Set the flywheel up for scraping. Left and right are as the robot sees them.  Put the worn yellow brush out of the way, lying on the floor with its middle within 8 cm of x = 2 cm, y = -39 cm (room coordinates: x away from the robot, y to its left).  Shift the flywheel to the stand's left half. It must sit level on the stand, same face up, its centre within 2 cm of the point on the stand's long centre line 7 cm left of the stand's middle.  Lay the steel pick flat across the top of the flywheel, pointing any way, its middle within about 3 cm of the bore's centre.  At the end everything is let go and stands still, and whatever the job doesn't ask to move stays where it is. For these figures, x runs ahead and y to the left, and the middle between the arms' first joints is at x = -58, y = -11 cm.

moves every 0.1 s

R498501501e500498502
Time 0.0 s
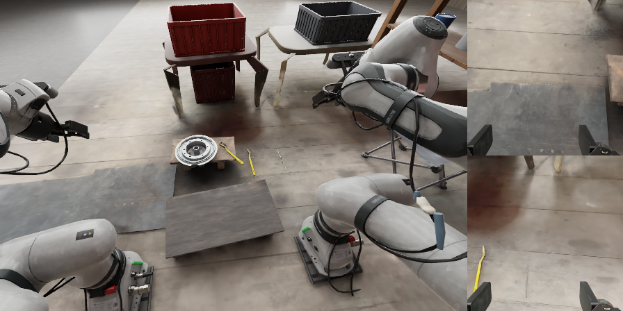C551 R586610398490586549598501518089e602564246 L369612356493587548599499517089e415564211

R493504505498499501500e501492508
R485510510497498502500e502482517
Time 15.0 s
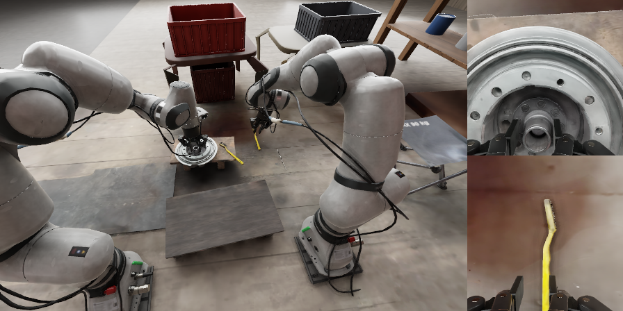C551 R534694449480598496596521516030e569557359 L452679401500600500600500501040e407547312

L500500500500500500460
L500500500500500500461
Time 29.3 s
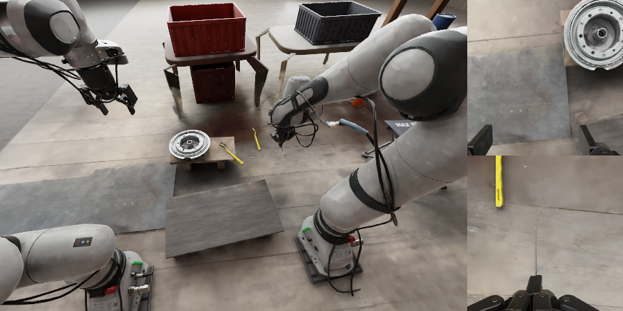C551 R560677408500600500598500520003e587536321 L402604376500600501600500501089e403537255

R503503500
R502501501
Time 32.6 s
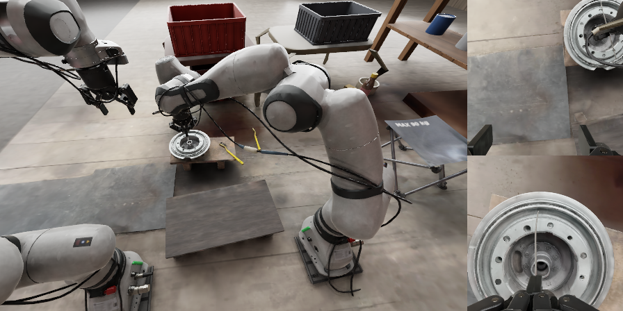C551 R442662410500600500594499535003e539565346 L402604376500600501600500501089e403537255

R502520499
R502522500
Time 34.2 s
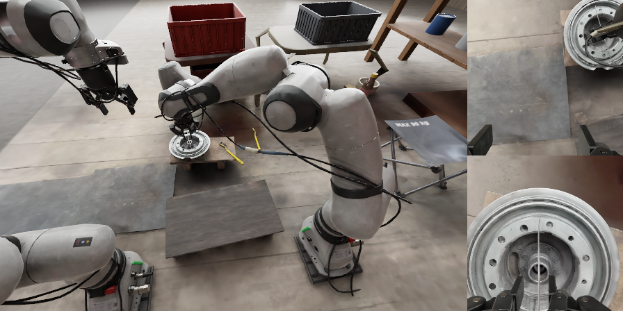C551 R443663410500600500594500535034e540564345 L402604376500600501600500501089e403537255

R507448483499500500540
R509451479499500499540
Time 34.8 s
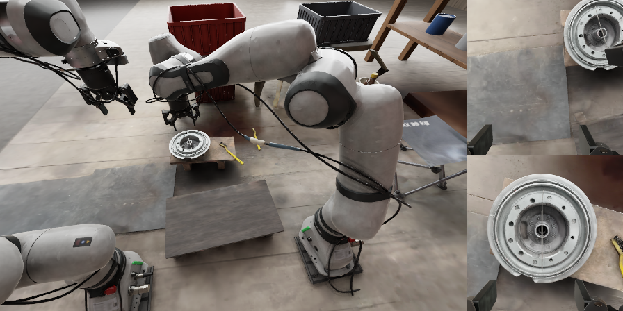C551 R446642401500600500594500535085e547554338 L402604376500600501600500501089e403537255

R501501501500501500509
hold
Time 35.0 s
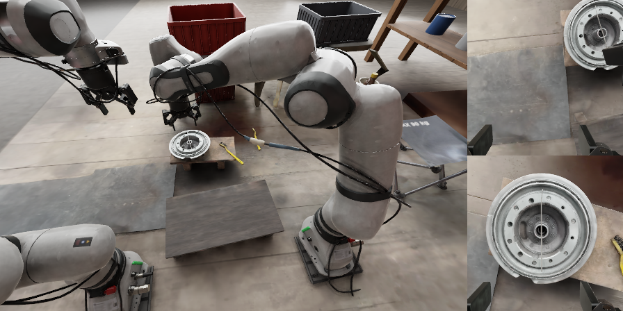C551 R446642401500600500594500535090e547554338 L402604376500600501600500501089e403537255

R500498500
R500498500
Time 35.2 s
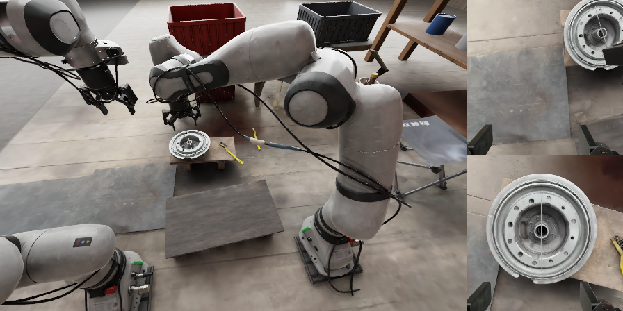C551 R446642401500600500594500535090e547554338 L402604376500600501600500501089e403537255

hold
hold
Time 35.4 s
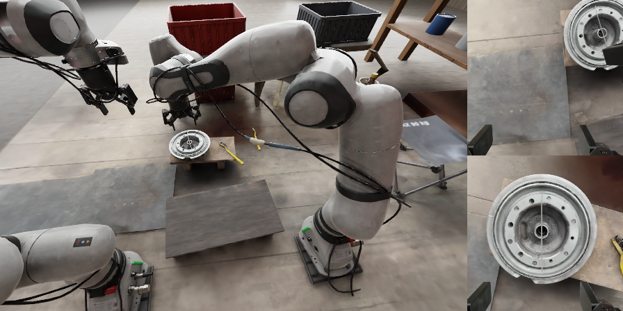C551 R446642401500600500594500535090e547554338 L402604376500600501600500501089e403537255

hold
hold
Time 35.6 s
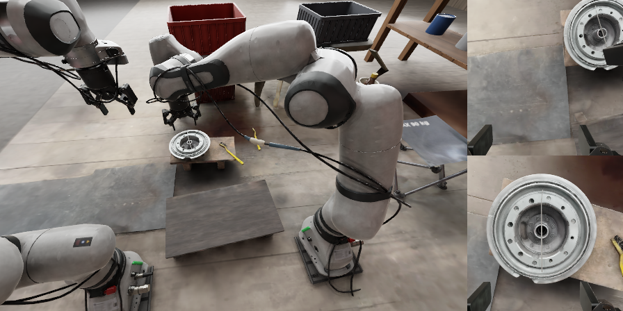C551 R446642401500600500594500535090e547554338 L402604376500600501600500501089e403537255

hold
hold
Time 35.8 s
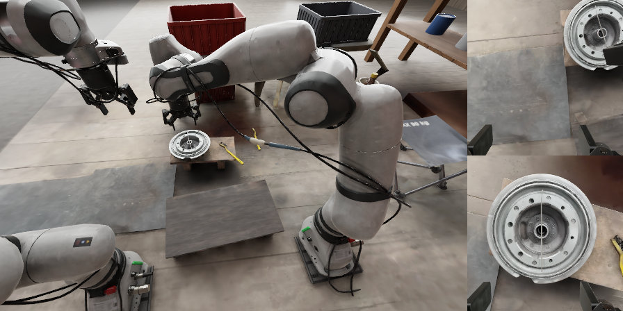C551 R446642401500600500594500535090e547554338 L402604376500600501600500501089e403537255

hold
hold
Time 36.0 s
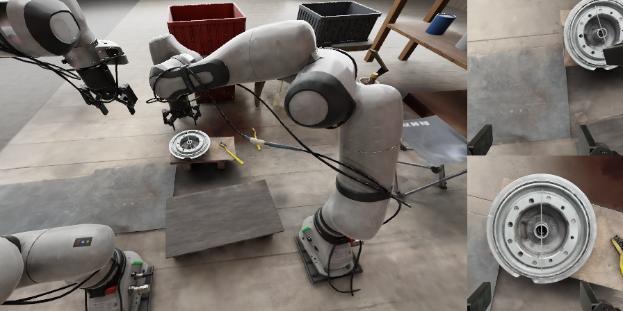C551 R446642401500600500594500535090e547554338 L402604376500600501600500501089e403537255

hold
hold
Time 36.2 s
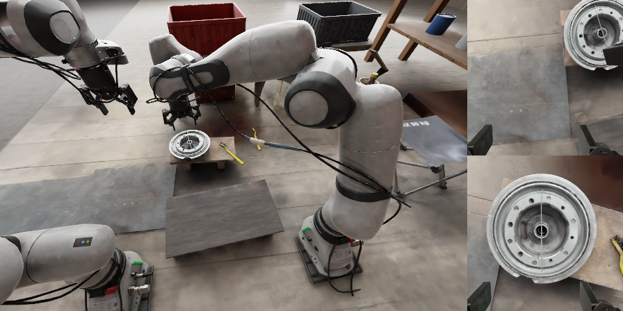C551 R446642401500600500594500535090e547554338 L402604376500600501600500501089e403537255

hold
hold
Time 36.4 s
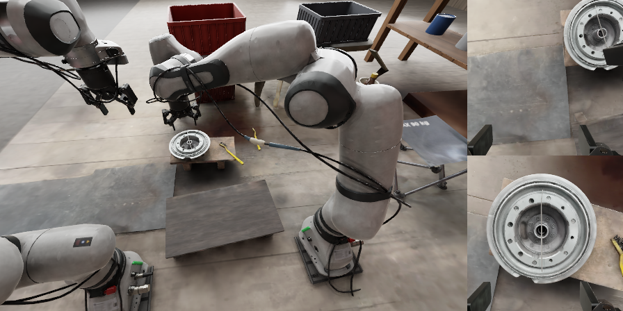C551 R446642401500600500594500535090e547554338 L402604376500600501600500501089e403537255

done
